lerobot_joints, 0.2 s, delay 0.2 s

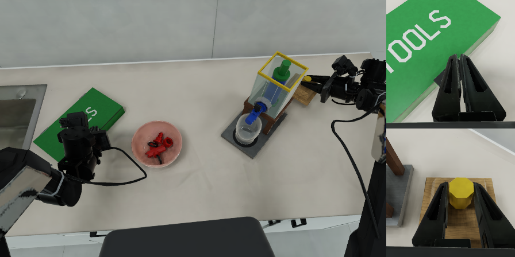R joints -23 142 -106 -6 62 -34, 571 -414 91, 66 66 -35, 70 -71 -2, 22. L joints -18 118 -39 -58 20 -9, 460 250 83, 86 7 -50, 9 -100 1, 3. Camera 98 -2 722, 47 -4 -88, -9 -100 0
{"right_j1.pos": -23.2, "right_j2.pos": 142.1, "right_j3.pos": -106.2, "right_j4.pos": -5.9, "right_j5.pos": 62.1, "right_j6.pos": -34.1, "right_grip.pos": 21, "left_j1.pos": -17.6, "left_j2.pos": 118.5, "left_j3.pos": -39.0, "left_j4.pos": -57.8, "left_j5.pos": 19.7, "left_j6.pos": -9.4, "left_grip.pos": 3}

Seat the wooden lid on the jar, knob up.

{"right_j1.pos": -30.1, "right_j2.pos": 124.9, "right_j3.pos": -95.3, "right_j4.pos": 4.3, "right_j5.pos": 67.6, "right_j6.pos": -40.7, "right_grip.pos": 0, "left_j1.pos": -17.6, "left_j2.pos": 118.5, "left_j3.pos": -39.0, "left_j4.pos": -57.8, "left_j5.pos": 19.7, "left_j6.pos": -9.4, "left_grip.pos": 2}
